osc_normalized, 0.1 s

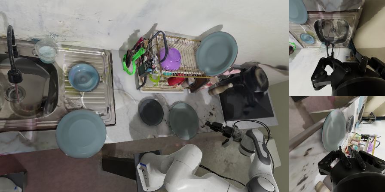R 213 -809 132, 52 66 -54, 21 52 83, 32. L 348 440 396, 49 0 -87, 1 100 1, 87. Camera 150 200 1100, 23 -47 -85, -12 -88 45

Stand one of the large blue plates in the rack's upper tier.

[-0.012, -0.032, -0.029, -0.002, 0.000, -0.006, 0.24, 0.000, 0.000, 0.000, 0.000, 0.000, 0.000, -0.99]
